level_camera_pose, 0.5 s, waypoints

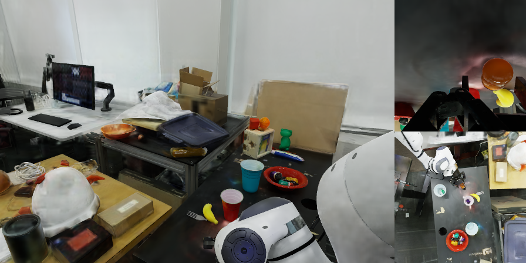R 96 550 533, 5 69 72, -100 1 6, 58. Camera 588, 0 35 94, 100 -1 0
R524638383505569572400501506058

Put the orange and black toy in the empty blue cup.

R522642385503570571400501504057
